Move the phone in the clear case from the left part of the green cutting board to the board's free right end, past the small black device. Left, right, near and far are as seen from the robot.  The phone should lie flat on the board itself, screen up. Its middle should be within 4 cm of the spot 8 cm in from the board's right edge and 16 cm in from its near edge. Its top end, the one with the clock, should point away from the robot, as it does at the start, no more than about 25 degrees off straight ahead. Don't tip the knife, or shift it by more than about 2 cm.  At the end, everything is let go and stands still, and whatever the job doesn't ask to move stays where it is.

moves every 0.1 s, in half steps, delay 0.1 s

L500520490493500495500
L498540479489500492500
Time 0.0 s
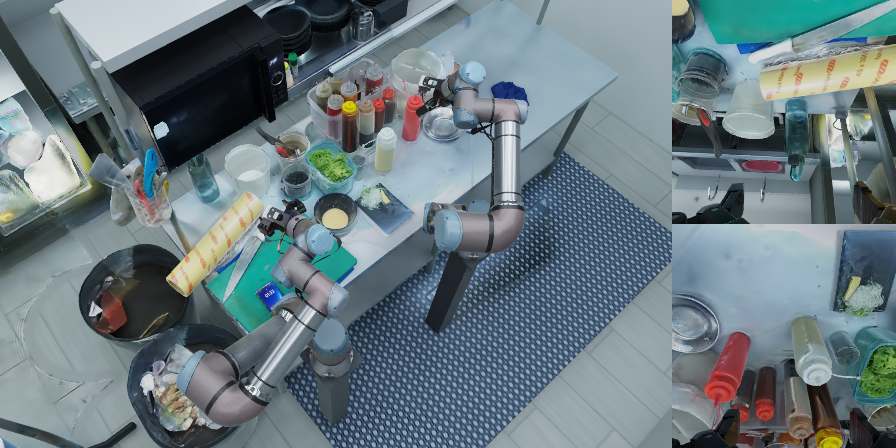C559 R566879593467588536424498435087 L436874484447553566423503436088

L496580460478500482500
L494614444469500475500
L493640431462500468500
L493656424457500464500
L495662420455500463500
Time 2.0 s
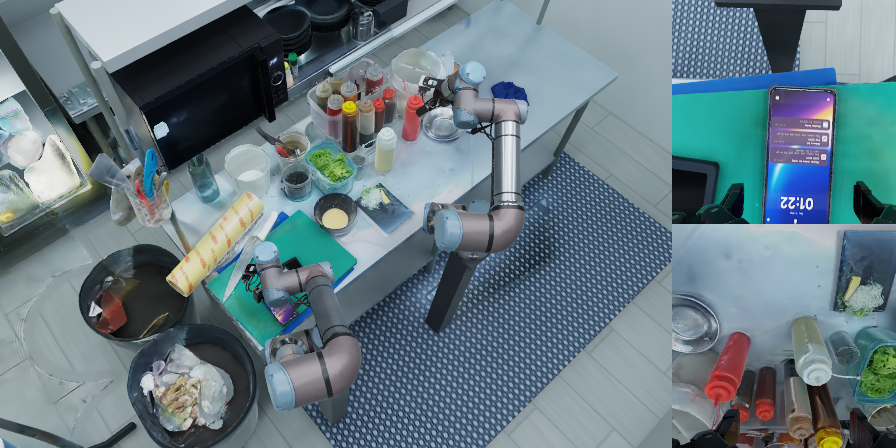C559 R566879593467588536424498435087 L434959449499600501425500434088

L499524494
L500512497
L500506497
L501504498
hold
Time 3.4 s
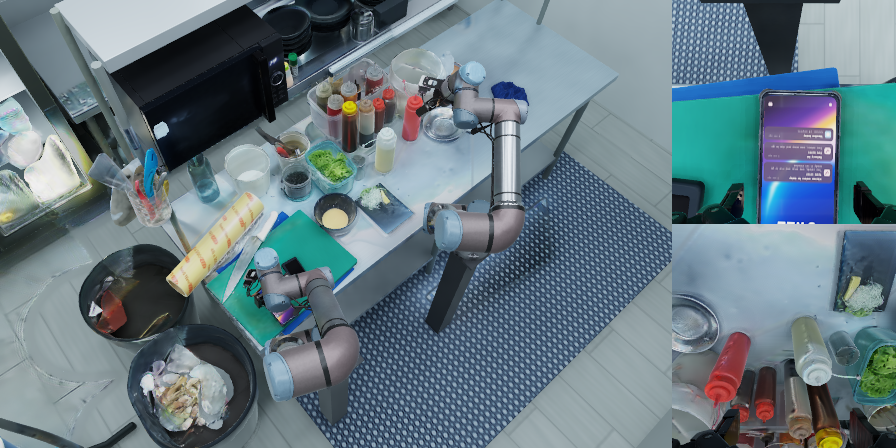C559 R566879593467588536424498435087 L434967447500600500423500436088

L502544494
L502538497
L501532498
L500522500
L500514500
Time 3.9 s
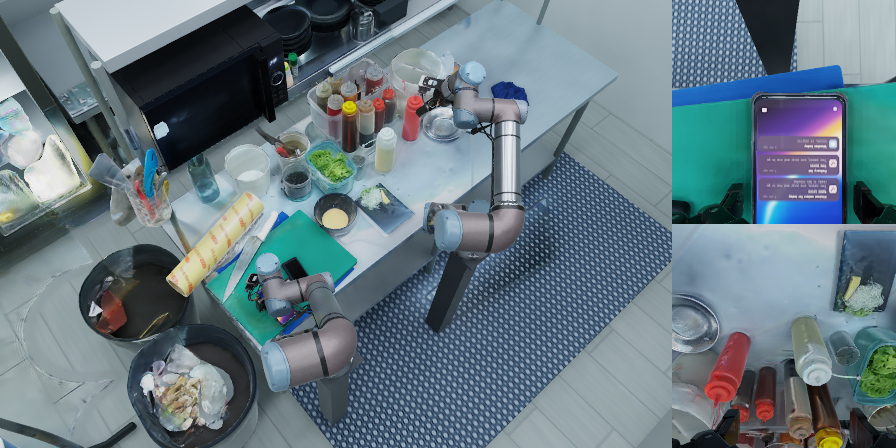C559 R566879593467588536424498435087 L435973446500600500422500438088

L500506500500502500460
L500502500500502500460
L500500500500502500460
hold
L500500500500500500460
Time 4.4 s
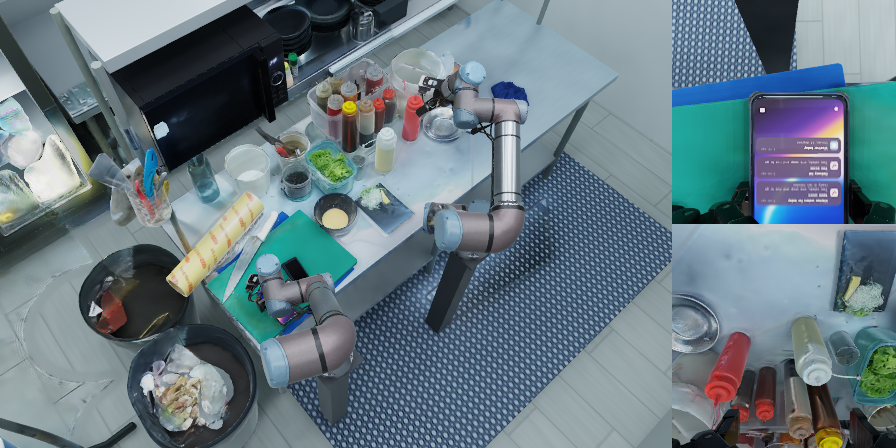C559 R566879593467588536424498435087 L435974446500600500421500438077

L500500500500500500460
L500484500500500500460
L500470500
L503440507
L507414515
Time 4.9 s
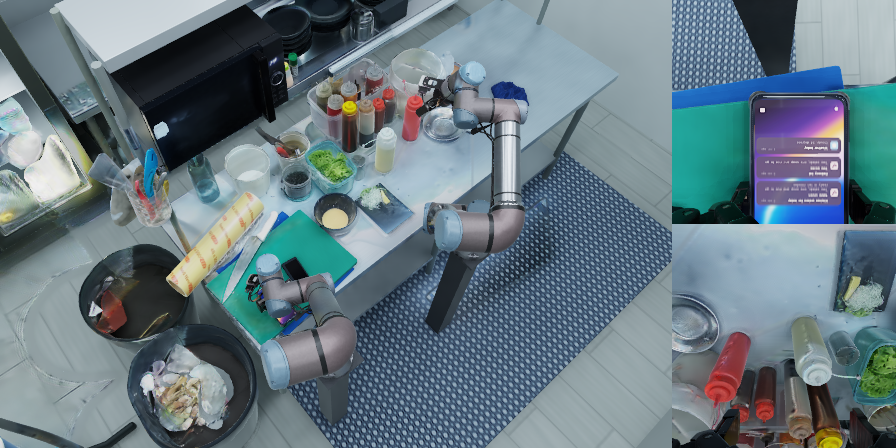C559 R566879593467588536424498435087 L435973446500600500421500438077

L525404545
L544402573502502501490
L564424603
L580448626502506501490
L589470640
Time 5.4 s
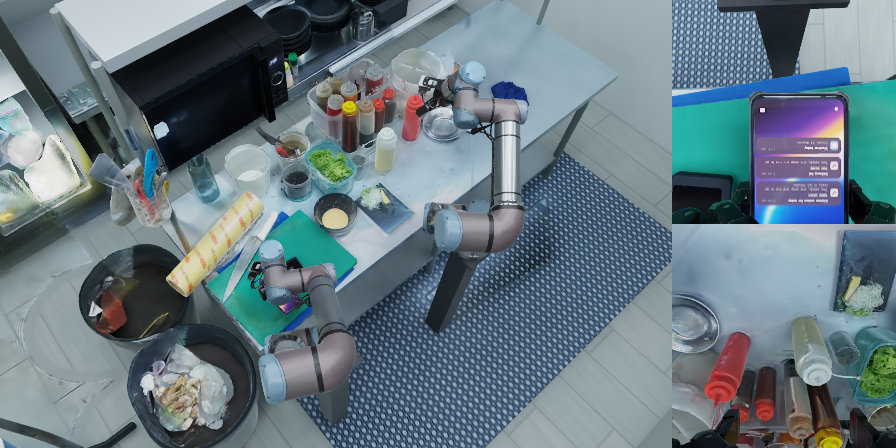C559 R566879593467588536424498435087 L439961453500600500421500439077

L595484646500506500490
L597492653
L599494654500506500490
L599500654
L600506655500506500490
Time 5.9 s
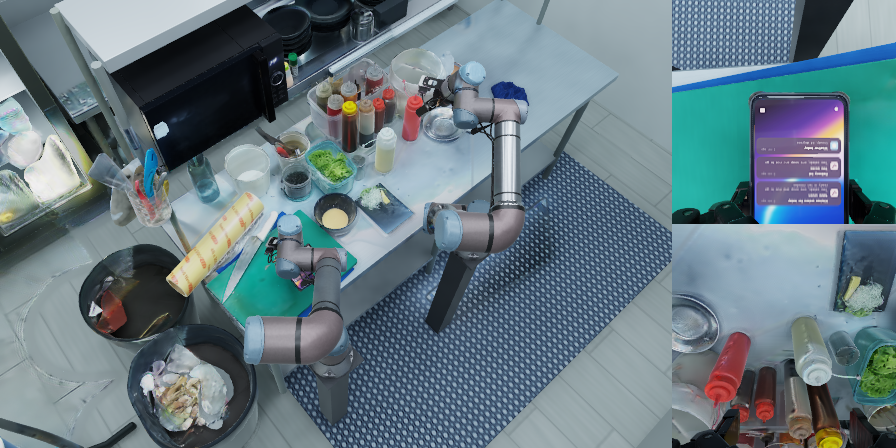C559 R566879593467588536424498435087 L453958475500600500419500442077

L591520641
L581532627
L560544595
L543552567
L525540540
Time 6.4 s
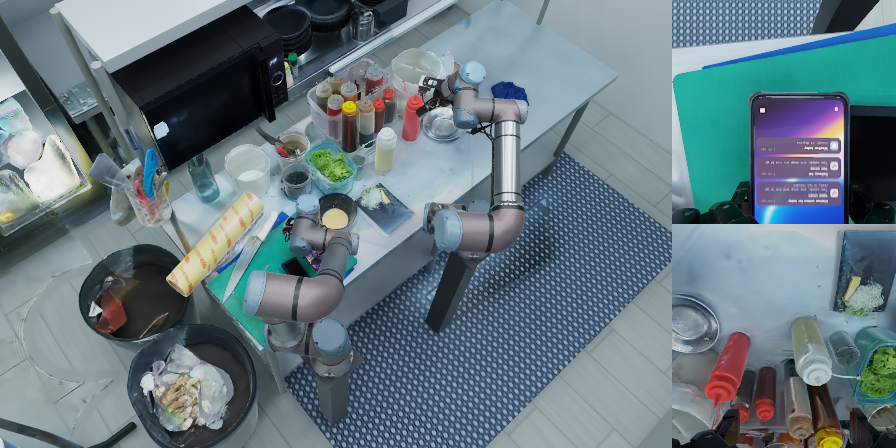C559 R566879593467588536424498435087 L466962494500600500417500444077

L515528523
L508514513
L504506508
L502502504
hold
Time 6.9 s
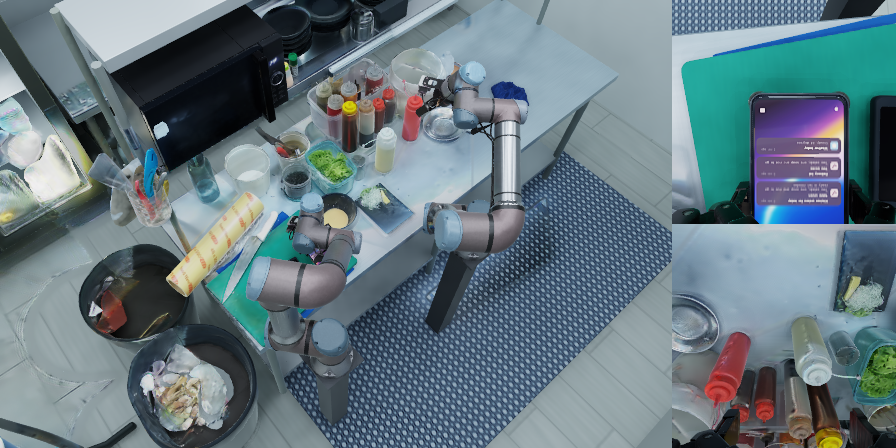C559 R566879593467588536424498435087 L468966498500600500417500444077

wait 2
L502512504
L504524505500502500490
L504536505
L502544501
L501544498
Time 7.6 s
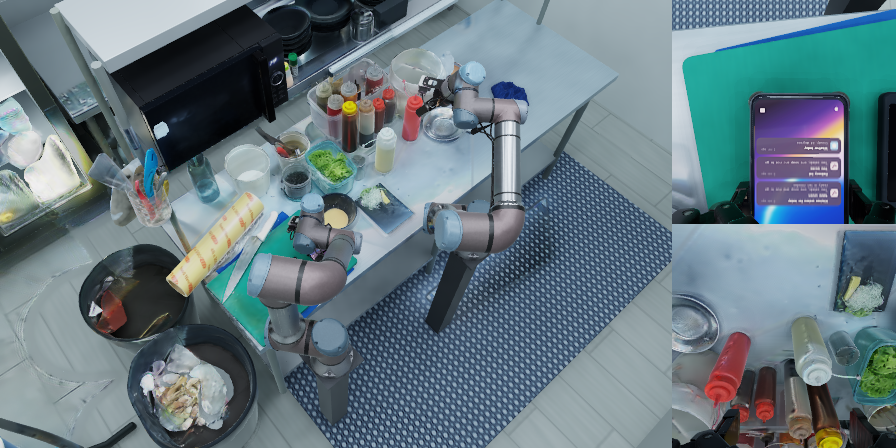C559 R566879593467588536424498435087 L468968499500600500417500444077

L500538497
L500530497
L500522497
L500514497
L500510497
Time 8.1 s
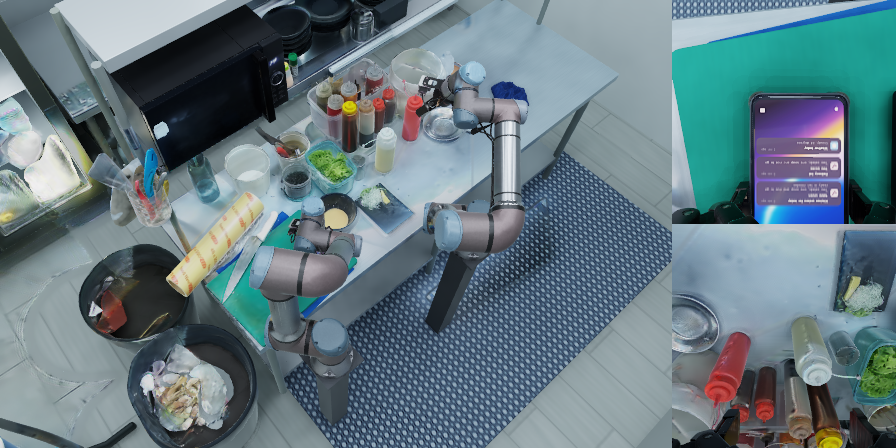C559 R566879593467588536424498435087 L469973499500600500417500444077

L500506497
L498504496
L498502496
hold
hold
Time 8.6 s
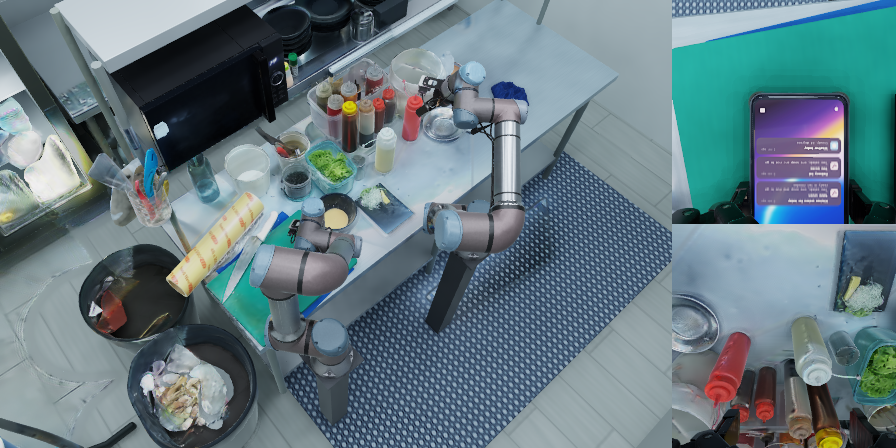C559 R566879593467588536424498435087 L469974499500600500417500444077

L498500499500502500514
L500498500500502500511
L500498500500500500511
L500498500500500500511
L500484500501500498508
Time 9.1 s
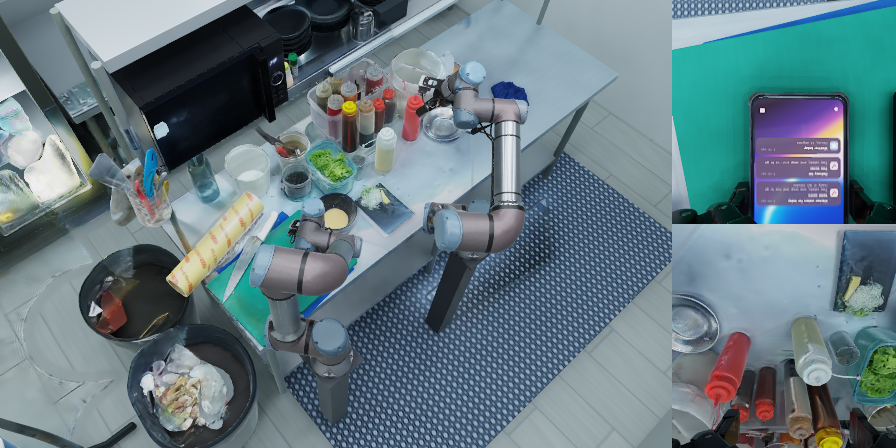C559 R566879593467588536424498435087 L469974499500600500417500445084

L500470500
L500434503
L500404503
L500368503
L502340501
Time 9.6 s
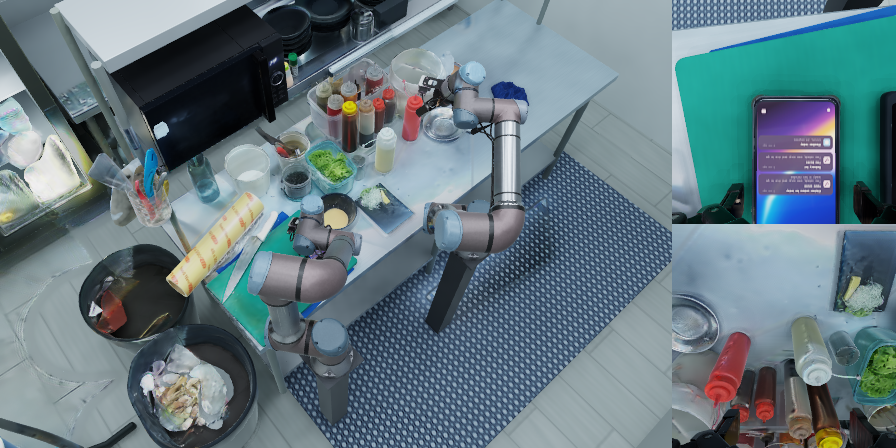C559 R566879593467588536424498435087 L468968499500600500417500445088

L500342500
L500352500
L500392500
L500430500
L502460501
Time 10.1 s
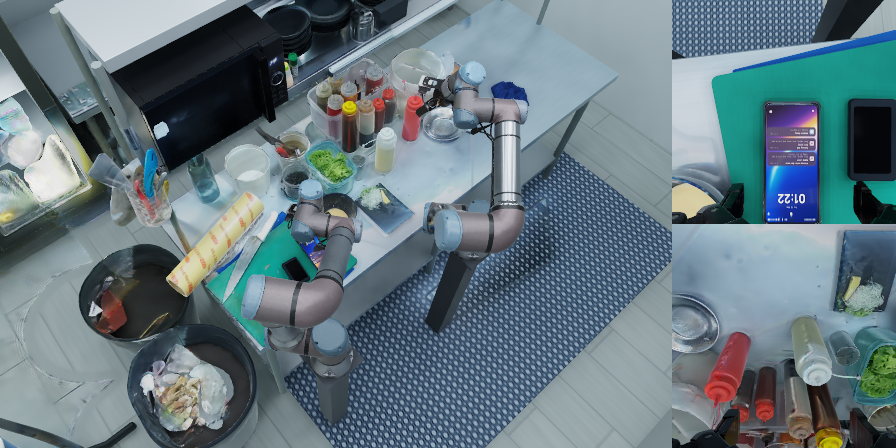C559 R566879593467588536424498435087 L468947499500600500417500445088

L502480501
L502492501
hold
L502506501
L502508501
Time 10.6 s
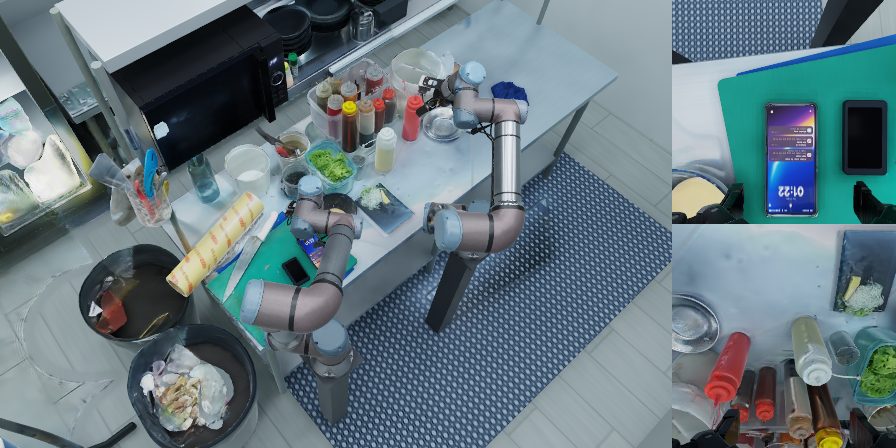C559 R566879593467588536424498435087 L468942499500600500417500445088

L502508501
L500508500
L500508497
L500504497
hold
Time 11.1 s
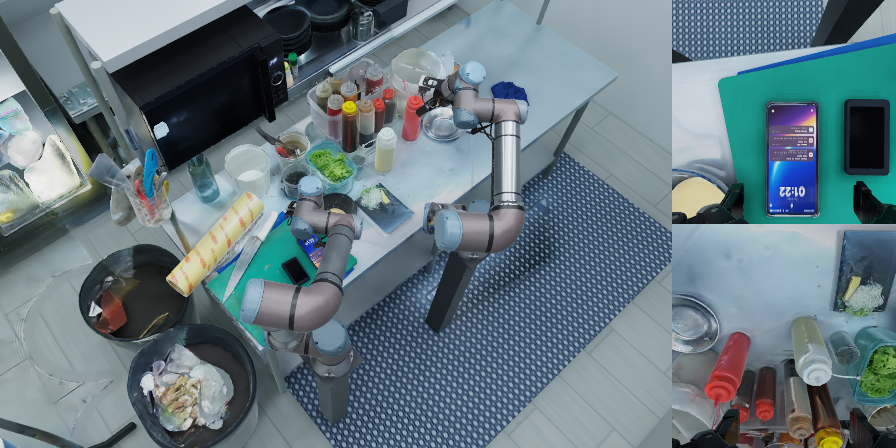C559 R566879593467588536424498435087 L469943499500600501417501445088

hold
hold
hold
hold
hold
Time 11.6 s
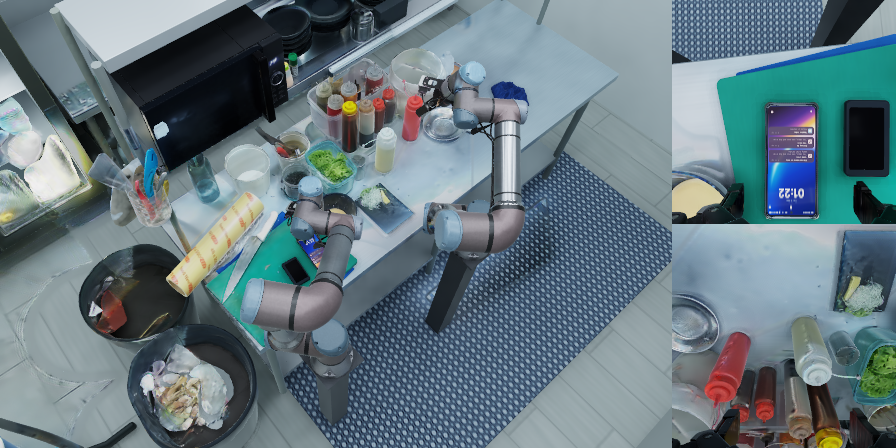C559 R566879593467588536424498435087 L468943499500600500417500445088

hold
hold
hold
hold
hold
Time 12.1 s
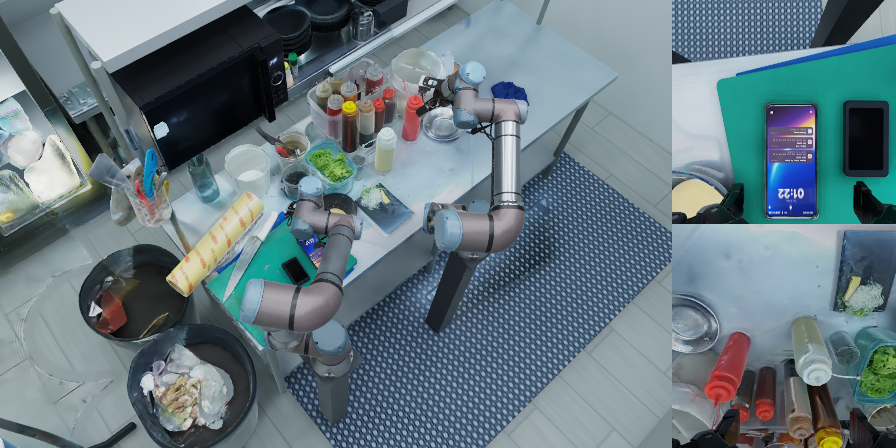C559 R566879593467588536424498435087 L468943499500600500417500445088

hold
hold
hold
hold
hold
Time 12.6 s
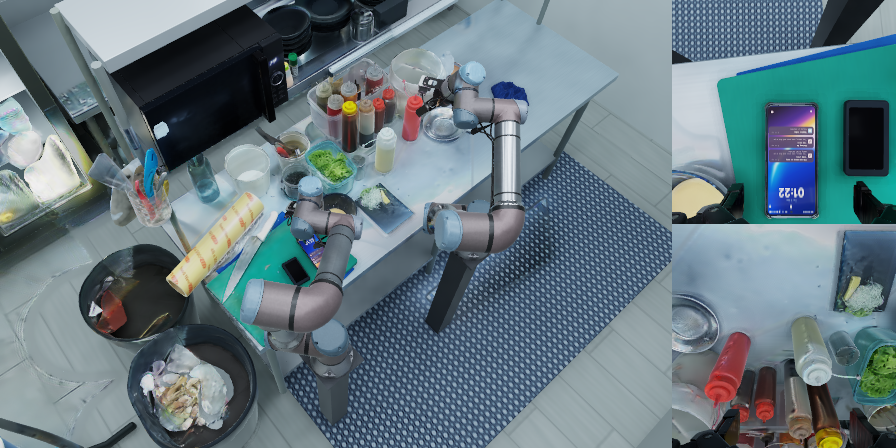C559 R566879593467588536424498435087 L469943499500600500417500445088

done
